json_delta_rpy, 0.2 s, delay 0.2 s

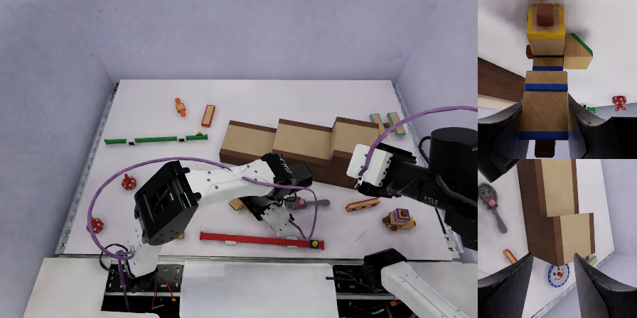R 185 -226 306, 65 51 -57, 75 -28 60, 45. L 227 36 75, 23 24 -94, -71 70 0, 31. Camera -110 32 836, 51 2 -86, 1 -100 -2

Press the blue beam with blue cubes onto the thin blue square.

{"right": {"grip": 0.56}, "left": {"position": {"x": -1.0, "y": -0.4, "z": -2.9}, "grip": 0.00}}
